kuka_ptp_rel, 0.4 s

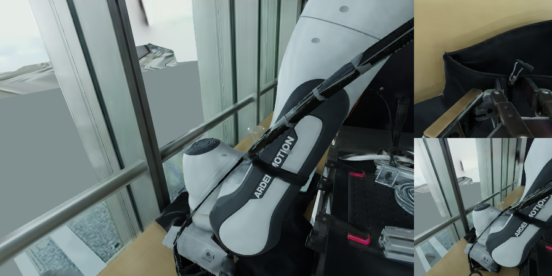R joints 39 56 -9 -100 18 154 104, 544 307 47, -1 0 -100, 100 6 -1, 31. Camera 333 565 559, 56 -71 -42, -81 -58 -10

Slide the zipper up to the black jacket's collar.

PTP_REL {A1 0.69, A2 -4.26, A3 -0.85, A4 -2.61, A5 -0.49, A6 -1.75, A7 0.37}
GRIP(74.4)
